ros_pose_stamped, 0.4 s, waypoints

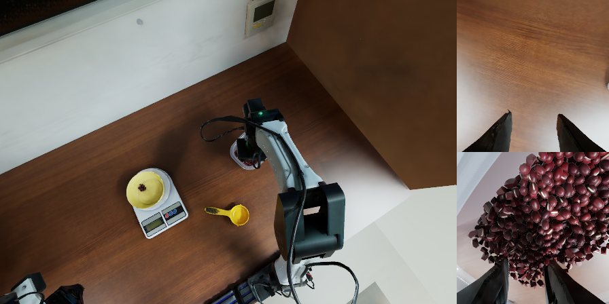R 361 -347 59, -2 12 -99, -45 -89 -10, 28. L 250 228 168, 32 9 -94, 27 -96 0, 41. Camera 226 -196 726, 27 -14 -95, -49 -87 0
right_pose: {position: {x: 0.3612, y: -0.3469, z: 0.0591}, orientation: {x: -0.972, y: 0.228, z: 0.024, w: 0.056}}
right_gripper: {position: 0.0276}
left_pose: {position: {x: 0.2497, y: 0.2280, z: 0.1680}, orientation: {x: -0.977, y: -0.134, z: -0.165, w: 0.024}}
left_gripper: {position: 0.0408}

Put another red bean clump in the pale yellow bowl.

right_pose: {position: {x: 0.3560, y: -0.3429, z: 0.0460}, orientation: {x: -0.972, y: 0.226, z: 0.032, w: 0.054}}
right_gripper: {position: 0.0282}
left_gripper: {position: 0.0407}
